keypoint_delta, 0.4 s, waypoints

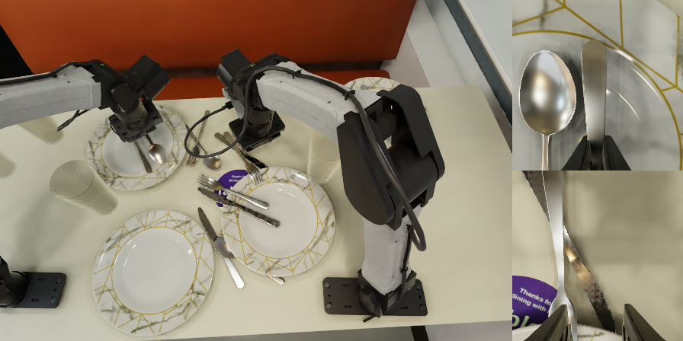R -13 616 370, -7 99 11, 87 0 50, 36. L -296 653 432, -17 95 27, 83 -1 55, 10. Camera 688, -2 90 44, 100 2 0

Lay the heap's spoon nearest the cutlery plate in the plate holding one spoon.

R480502486493499503500499508 L498505496485499497502498508
